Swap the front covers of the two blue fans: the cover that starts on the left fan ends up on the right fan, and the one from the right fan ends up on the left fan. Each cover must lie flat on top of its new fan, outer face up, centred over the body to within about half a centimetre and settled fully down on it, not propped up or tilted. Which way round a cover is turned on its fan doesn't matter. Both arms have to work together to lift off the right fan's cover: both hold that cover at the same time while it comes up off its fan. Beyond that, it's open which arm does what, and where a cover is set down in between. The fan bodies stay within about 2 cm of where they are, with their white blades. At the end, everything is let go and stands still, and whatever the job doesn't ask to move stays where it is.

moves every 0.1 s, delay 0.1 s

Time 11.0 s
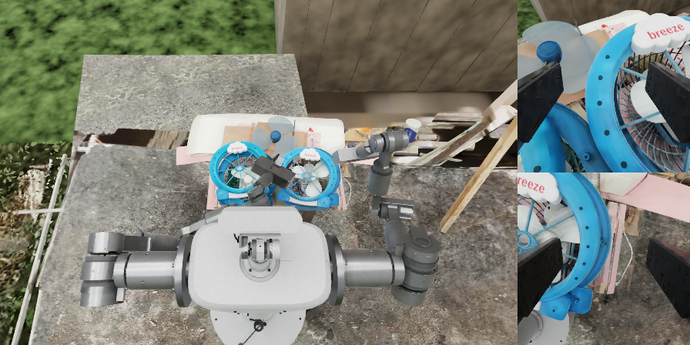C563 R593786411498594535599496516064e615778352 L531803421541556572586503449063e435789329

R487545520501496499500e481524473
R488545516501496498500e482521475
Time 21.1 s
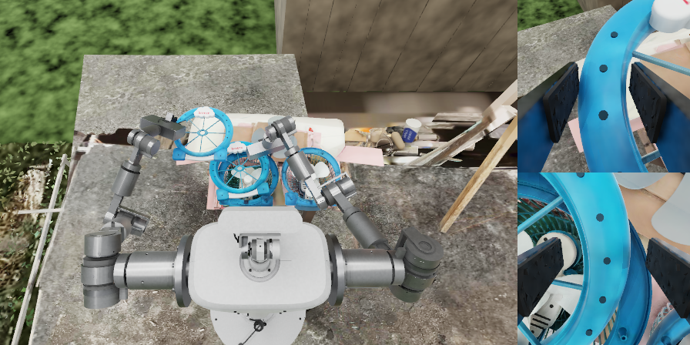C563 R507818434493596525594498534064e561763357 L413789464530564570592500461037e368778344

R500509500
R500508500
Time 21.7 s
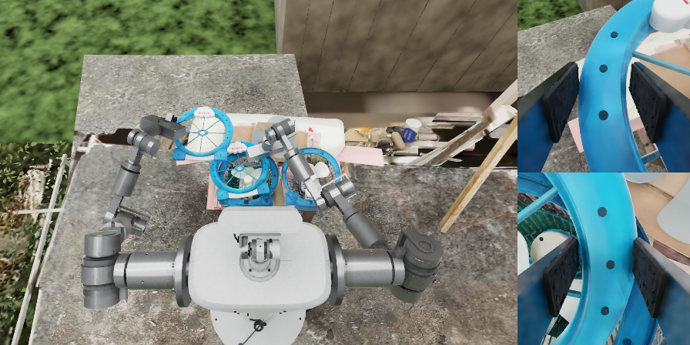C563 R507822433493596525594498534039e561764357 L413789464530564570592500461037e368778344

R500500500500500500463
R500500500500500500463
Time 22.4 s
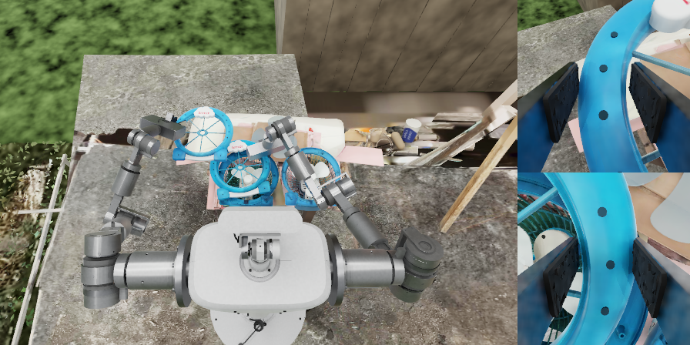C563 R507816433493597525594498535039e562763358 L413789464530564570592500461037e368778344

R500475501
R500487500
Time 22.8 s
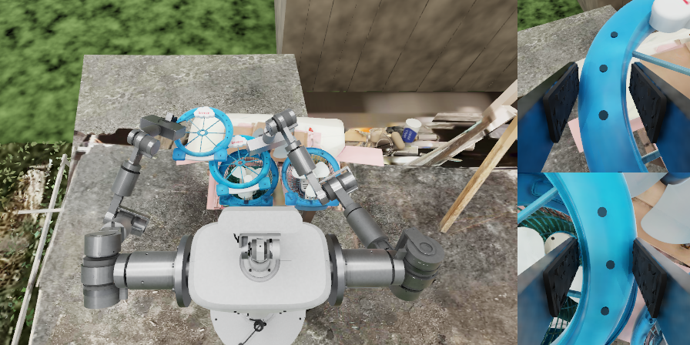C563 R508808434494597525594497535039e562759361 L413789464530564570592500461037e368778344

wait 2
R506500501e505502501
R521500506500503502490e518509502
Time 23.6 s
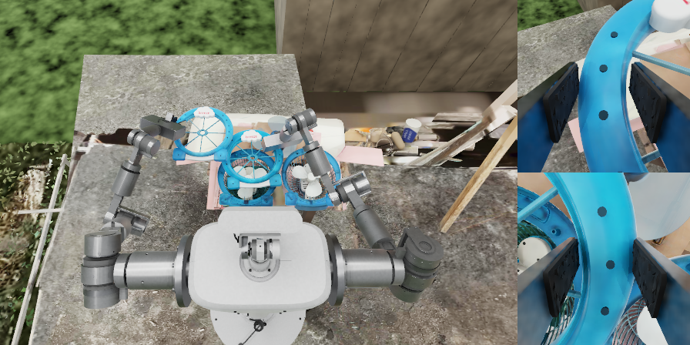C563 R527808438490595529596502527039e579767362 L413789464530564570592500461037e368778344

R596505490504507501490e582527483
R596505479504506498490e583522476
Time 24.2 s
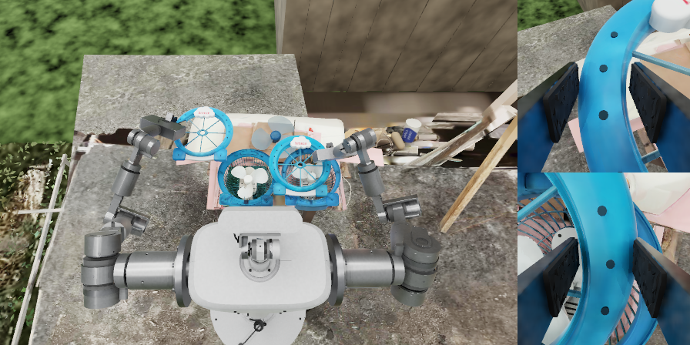C563 R581810425496593537599498517039e626779348 L413789464530564570592500461037e368778344

R528502481e526500485
R511501492e510500494
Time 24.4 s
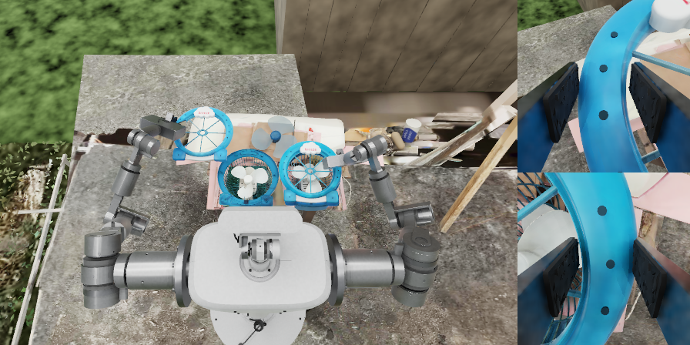C563 R590811419498593537598495517039e635780343 L413789464530564570592500461037e368778344

R503500499
hold
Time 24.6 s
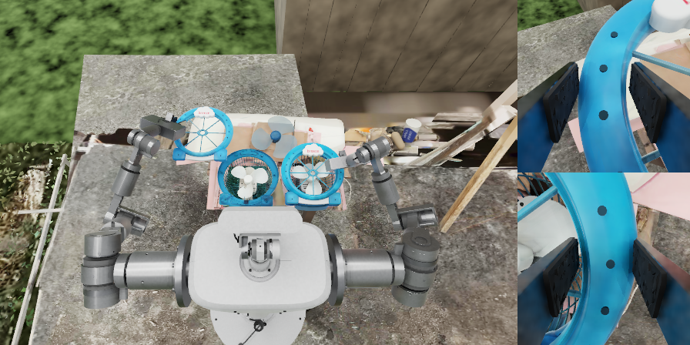C563 R592811418499593537598495517039e637780342 L413789464530564570592500461037e368778344

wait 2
L505505498499500501490e501501500
L518517490498500502490e503505496
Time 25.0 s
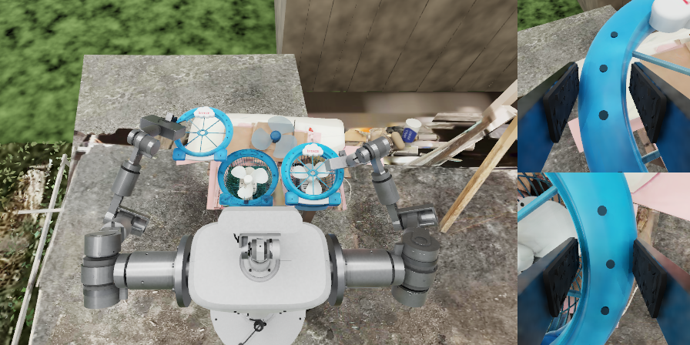C563 R592811418498593537598495517039e637780342 L413790464530564570592500461037e368778344

L535531478498499504490e506511490
L550540466498500505490e509516485
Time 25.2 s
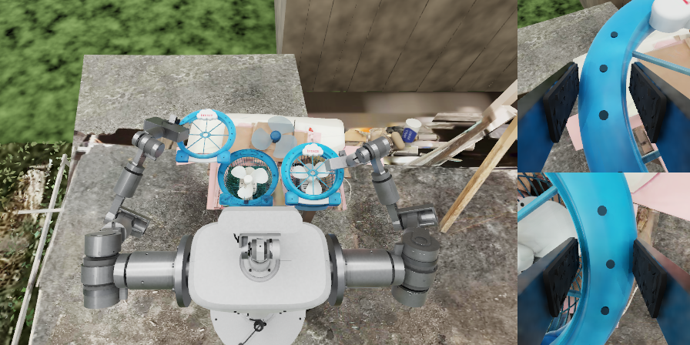C563 R592811418498593537598495517039e637780342 L418794462528566570592501462037e369779343

L561540456499501504490e512519482
L568535449500501501490e514520479
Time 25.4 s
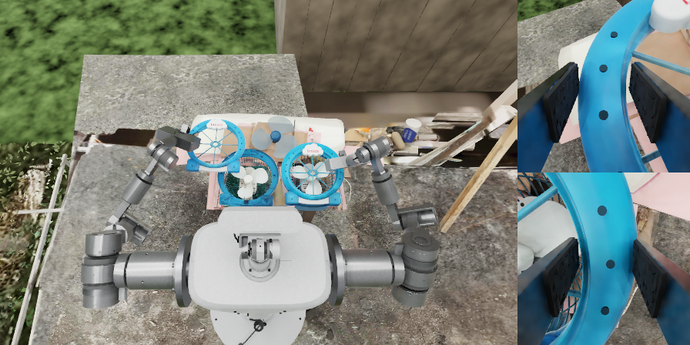C563 R592811418498593537598495517039e637780342 L430802454526568569592503462037e371783340

L570528445501503498490e514519478
L564519446502503496490e512517479
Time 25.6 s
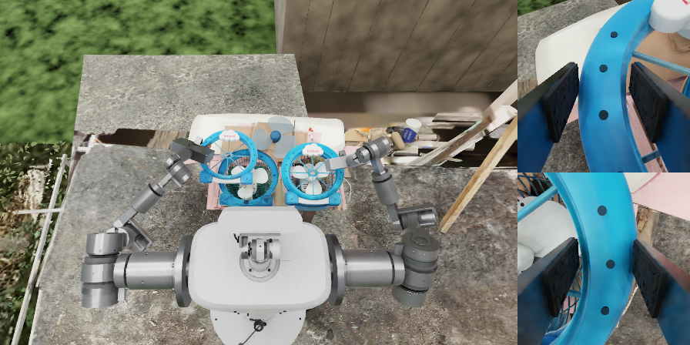C563 R592811418498593537598495517039e637780342 L444809443527567569592503461037e374787336

L550511455502502496490e509513482
L531505471501502497490e506508489
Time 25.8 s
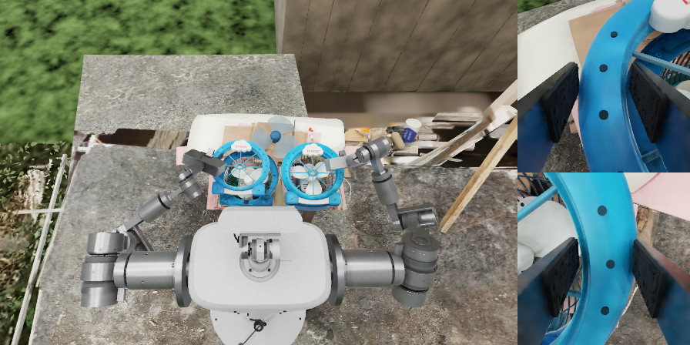C563 R592811418498593537598495517039e637780342 L457813432530566569591501459037e376790332

L511502489e502503495
L502500498
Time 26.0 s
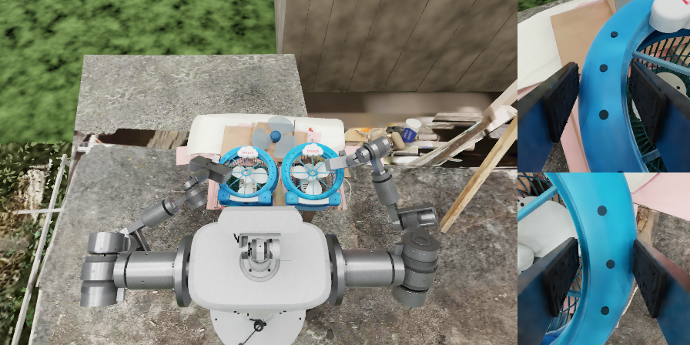C563 R592811418498593537598495517039e637780342 L462814427533565569591499458037e378792330

hold
hold
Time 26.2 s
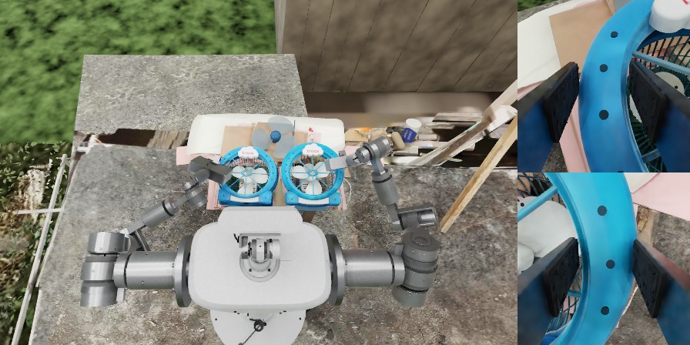C563 R592811418498593537598495517039e637780342 L463814427533565569591499458037e378792330

hold
R500502500500500499490 L500503501
R500504500 L501505501
R501505501 L501505500e508507490
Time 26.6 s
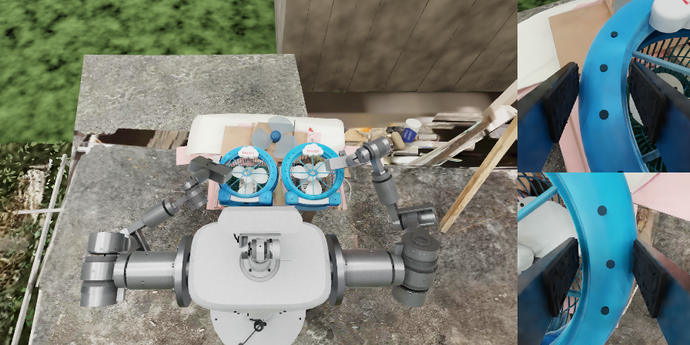C563 R592811418499593537598495517039e637780342 L463814427533564569591499458037e378792329

R500504500 L501504500e510508489
R500504500 L501504500
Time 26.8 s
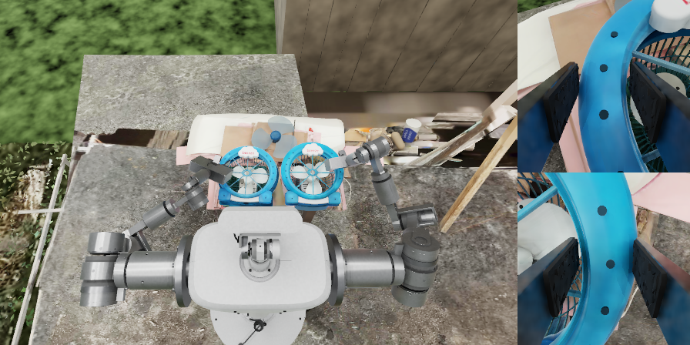C563 R592811419499593538598494517039e637780342 L463815427533565569591499458037e380793328

R500504500 L500504500
R500504500500500499490 L500503500
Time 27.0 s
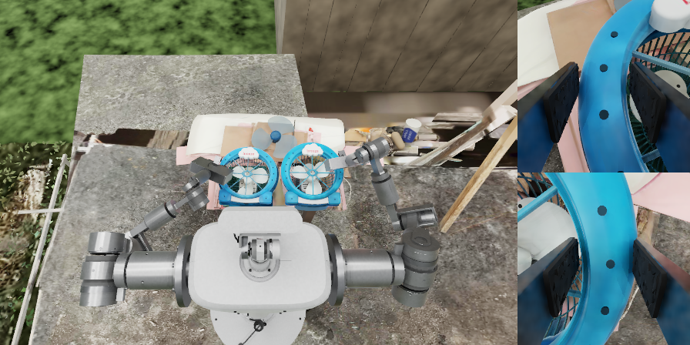C563 R592812419499593538598494517039e637780341 L463816427533565569591499458037e380794327

R500503500 L500503501e506504493
R500503500 L500503500e507505492
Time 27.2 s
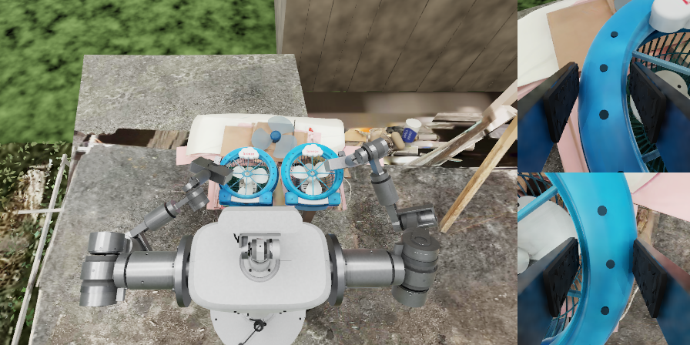C563 R592813419499593538598494517039e637780341 L463817427533565569591499458037e381794326

R501503500 L501503499
R501503500 L501503500
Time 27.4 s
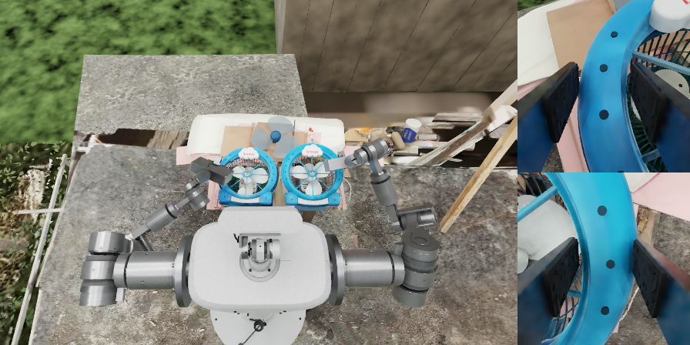C563 R592813419500593538598494517039e637780341 L463817427533565569591499458037e382795325

R500502500 L501503500
R500502500 L500502500
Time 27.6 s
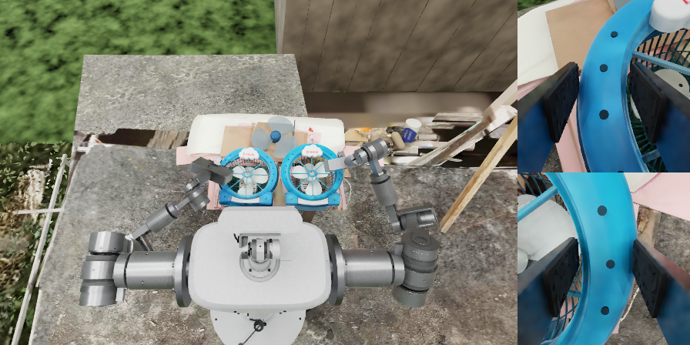C563 R592814419499593538598494517039e637781341 L463818427533565569591499458037e382795324

R500503500 L500502500
R500503500 L500502500
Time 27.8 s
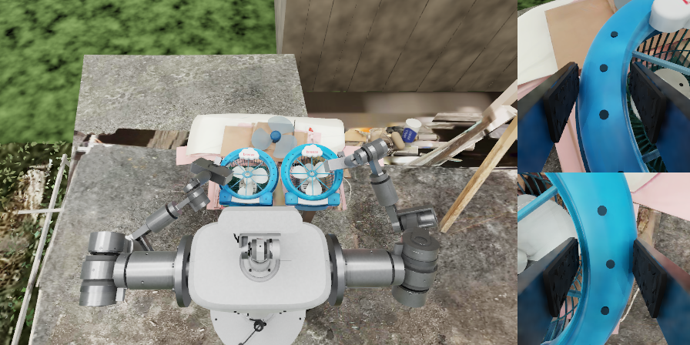C563 R592814419499593538598494517039e637781340 L463818427533565569591499458037e382795324

R500503500 L500502500e504503494
R500502500 L500502501e505504494
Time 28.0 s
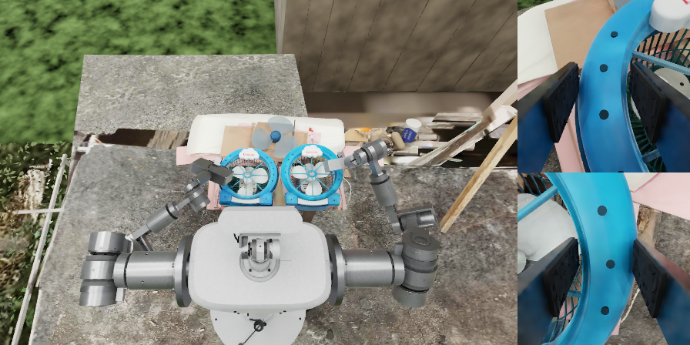C563 R592815419499593538598494517039e637781340 L463819427533565569591499458037e383796324

R501502499 L500503500
R500503500 L500503500
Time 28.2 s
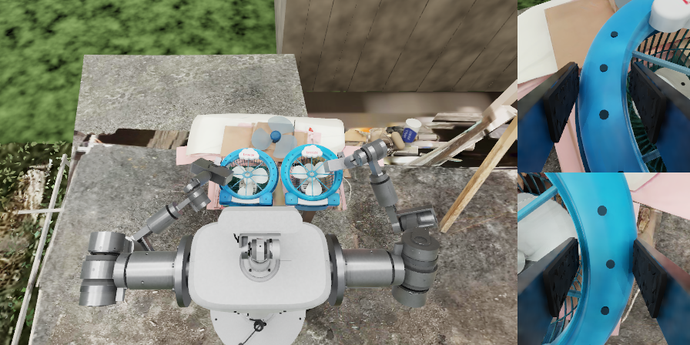C563 R592815419499593538598494517039e637781340 L463819427533565569591499458037e384796323

R500503500 L500502500
hold
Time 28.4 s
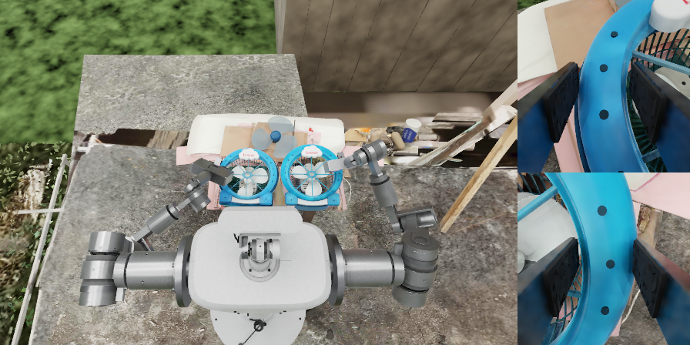C563 R592816419499593538598494517039e637781340 L463820427533565569591499458037e384796322

hold
hold
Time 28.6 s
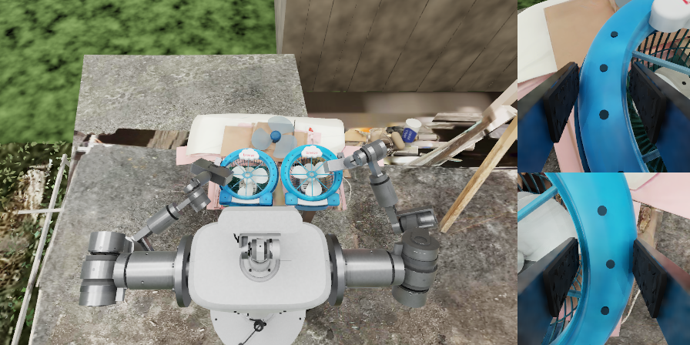C563 R592816419499593538598494517039e637781340 L463820427533565569591499458037e384796322

hold
R500502498 L502502498
R500503496 L503503496
R500502497 L502502497
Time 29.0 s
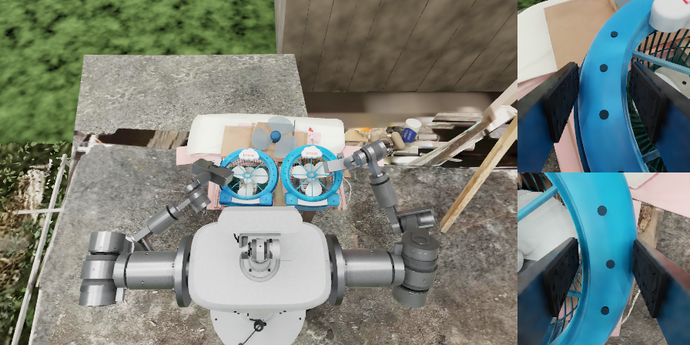C563 R592817418499593538598494517039e637782339 L463820427533564569591499458037e384797322

hold
R500500500501501500521 L500500500500500499521
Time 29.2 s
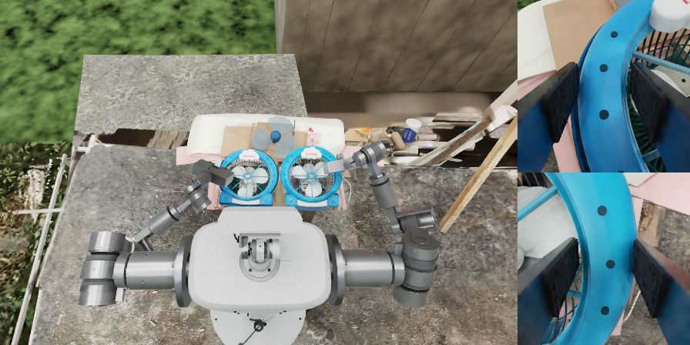C563 R591817418499593537598494517039e637782339 L464821427533565569591499458037e384797321

R500500500501501500521 L500500500500500499521
R500500500500500500515 L500500500500500500515
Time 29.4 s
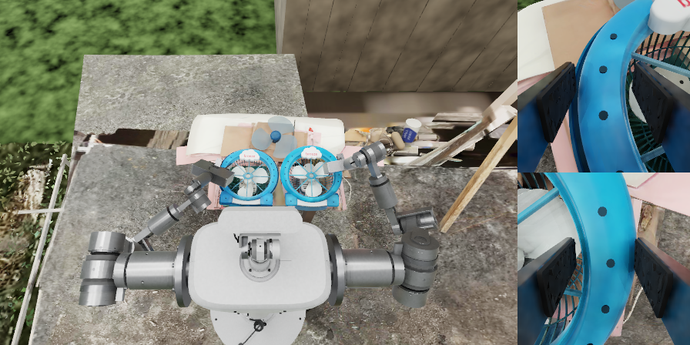C563 R591817418499592538598494516051e637782339 L464820427533564569591499458050e384797321

hold
hold
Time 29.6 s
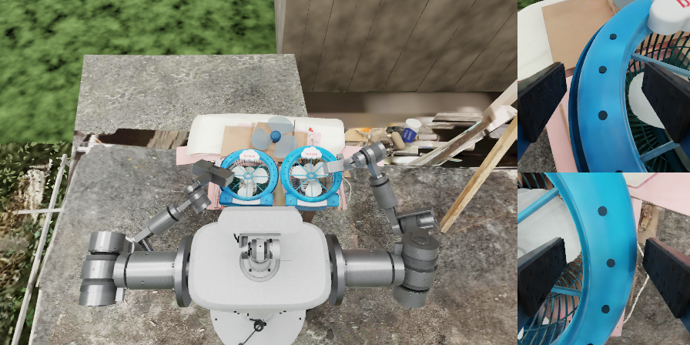C563 R591817418499592538598494516059e637782338 L464820427533564569591498458057e384797321

hold
R500495500 L500495500
R500489500 L500489500
R500481501 L500481501
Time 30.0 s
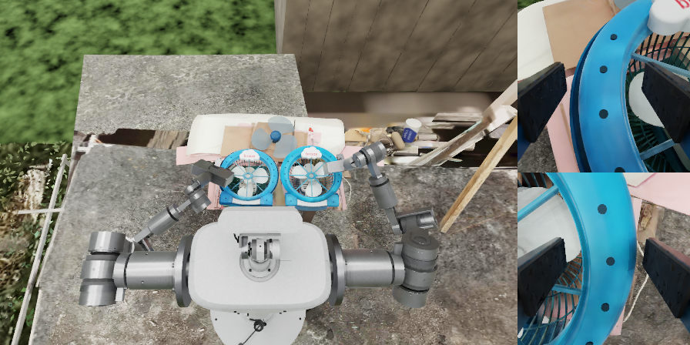C563 R591816417500593538598493516059e637782339 L464819426533564569591498458057e384797322

R501474502 L500474502
R507471508 L496471508
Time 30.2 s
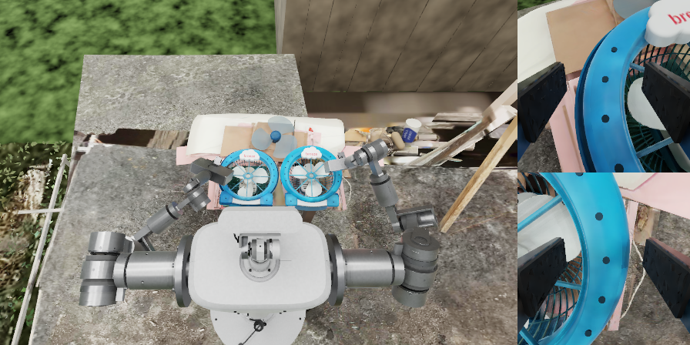C563 R592812418500593538598493516059e636780341 L464815427533564569591498458057e385796324

R513470514 L492471513
R514476515 L491476515
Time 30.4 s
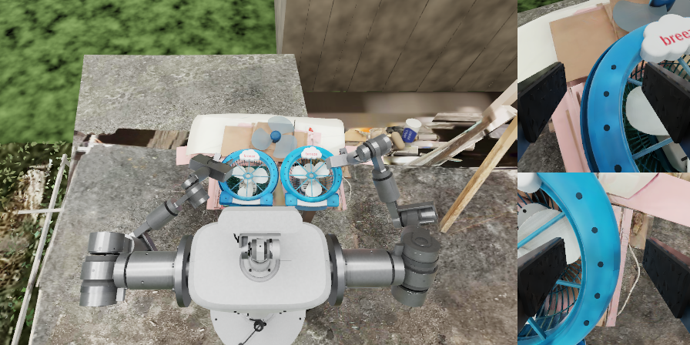C563 R593806420500592538598494517059e637777345 L463809428533564569591498458057e385794328

R514482514 L492481514
R508490508 L495490508
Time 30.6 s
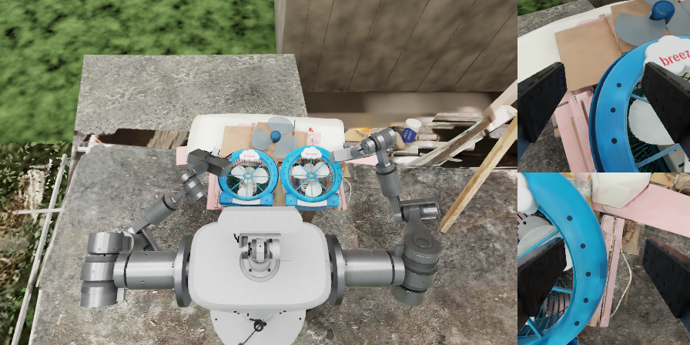C563 R596801423500592538598494517059e638774348 L462804431534564569591497458057e384792332

R502497502 L498497503
hold
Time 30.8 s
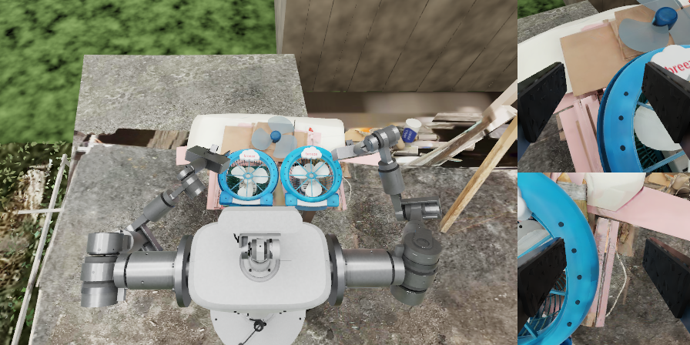C563 R598799424500592538598493516059e638773349 L461802433534564569591498458057e384791334

hold
hold
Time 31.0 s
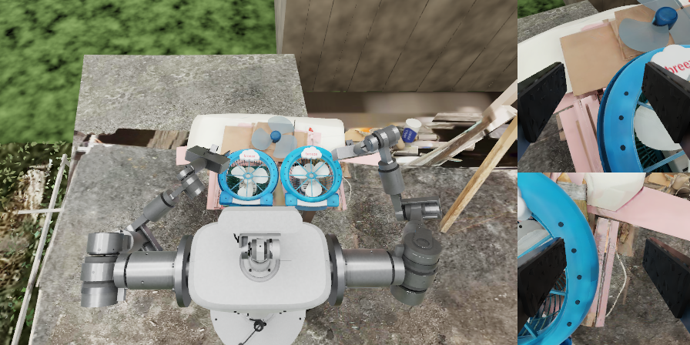C563 R598799424500592538598493516059e638773349 L461802433534564569591498458057e384791334

hold
hold
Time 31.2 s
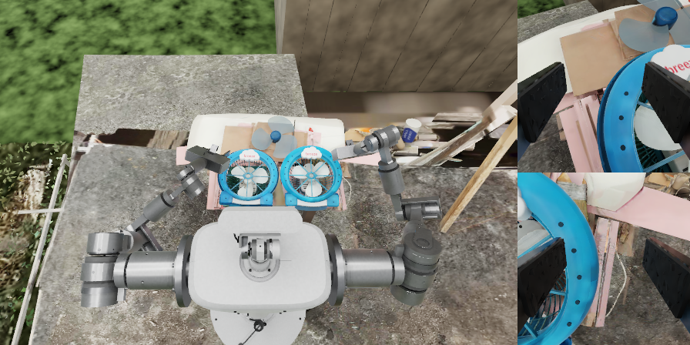C563 R598799424500592538598493516059e638773349 L461802433534564569591498458057e384791334

hold
hold
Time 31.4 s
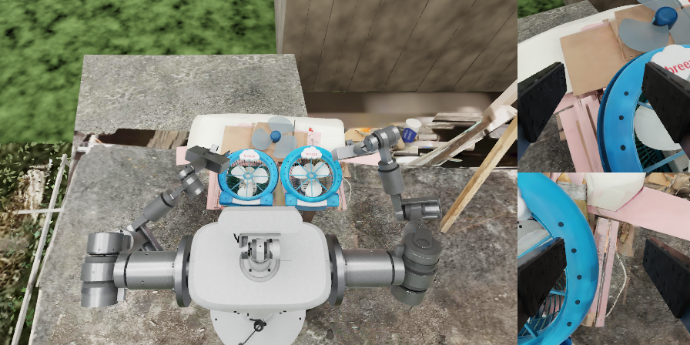C563 R598799424500592538598493516059e638773349 L461802433534564569591498458057e384791334

hold
hold
